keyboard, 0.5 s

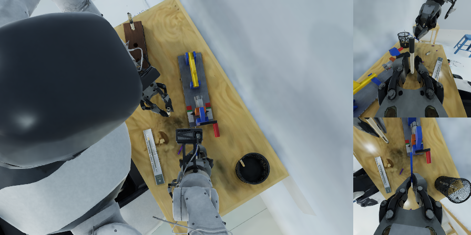R 56 1238 101, 5 82 57, 100 -8 2, 3. L -24 1244 218, 71 1 -70, -70 0 -71, 10. Camera 1359, 0 99 16, 100 0 0

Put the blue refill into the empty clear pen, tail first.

R> a39 r65 w56 i30 e5 l1 x3 L> x10
